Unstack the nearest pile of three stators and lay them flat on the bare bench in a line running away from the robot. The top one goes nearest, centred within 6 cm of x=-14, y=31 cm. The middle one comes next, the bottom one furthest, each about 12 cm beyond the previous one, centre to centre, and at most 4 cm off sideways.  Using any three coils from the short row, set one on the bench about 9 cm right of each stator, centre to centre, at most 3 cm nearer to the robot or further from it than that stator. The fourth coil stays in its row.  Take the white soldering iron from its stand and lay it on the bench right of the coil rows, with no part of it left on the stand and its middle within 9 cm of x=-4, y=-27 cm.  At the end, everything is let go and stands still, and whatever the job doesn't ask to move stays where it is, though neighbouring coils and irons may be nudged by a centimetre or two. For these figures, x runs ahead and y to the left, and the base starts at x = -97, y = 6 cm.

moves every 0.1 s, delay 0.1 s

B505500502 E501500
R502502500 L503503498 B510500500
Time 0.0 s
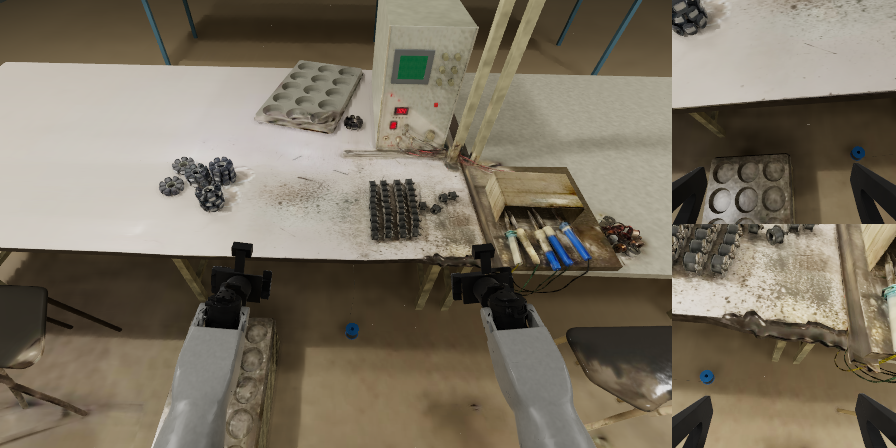C550 R590684363509561579598483502089e583655212 L447683364495560580599513496089e450655212 E500549

R501502500 L503503498 B515500500
L501502499 B518500500
L500501499 B519499500
B519499500
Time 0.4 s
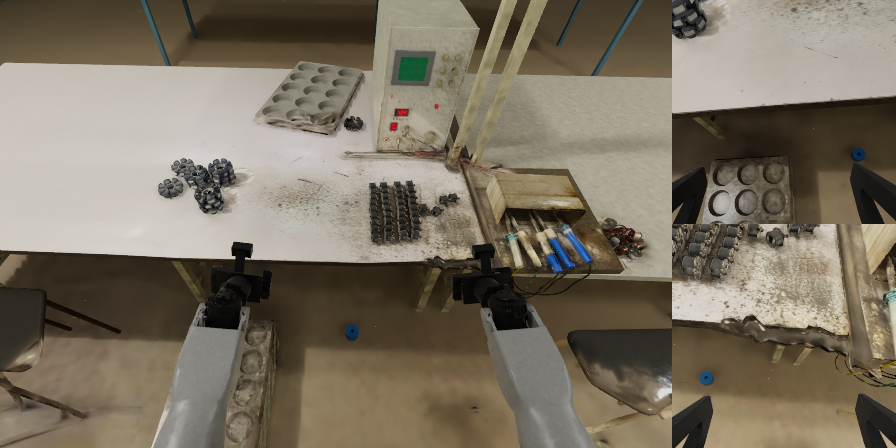C550 R588684368509561579598483502089e581654217 L444683369495560580599513496089e448654217 E500549

B520499500
B520499500
B520499500
B520499500
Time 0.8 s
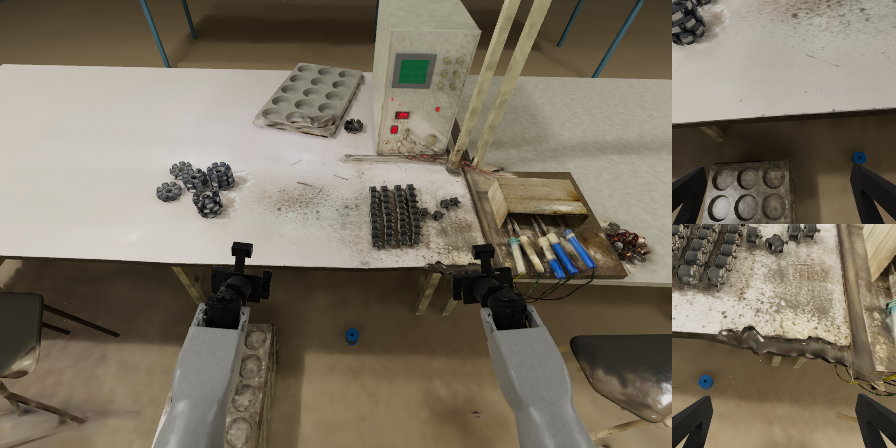C550 R588685366508561579598483504089e583655215 L444684364494560580599513497089e451655212 E500549

B519499500
B519499500
B519499500
B520499500
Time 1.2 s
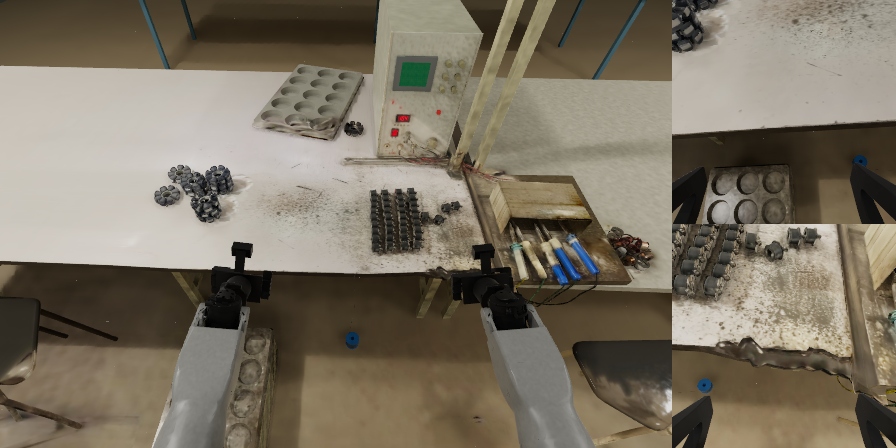C550 R591680362509561579598483503089e585650210 L448678362495560580599513496089e452650210 E500549

B520498500
B520498500
B520498500
B520499500
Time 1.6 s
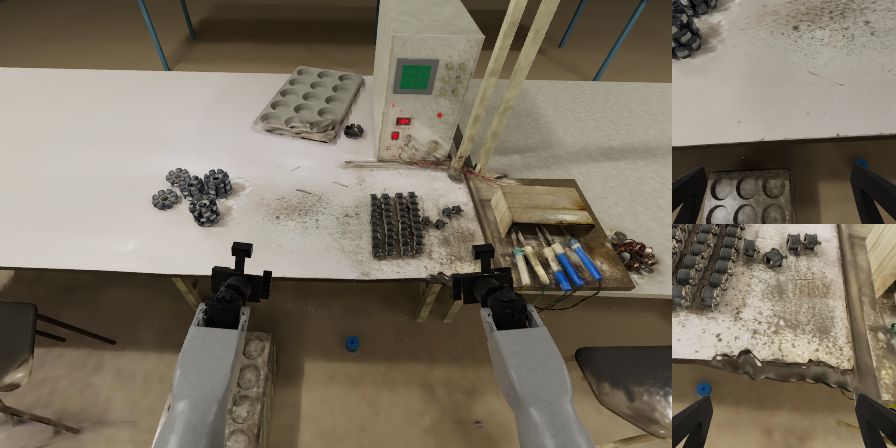C550 R590687365509561579598483502089e582657213 L446686366495560580599513496089e450657214 E500549

B520499500
B520499500
B519499500
B519499500
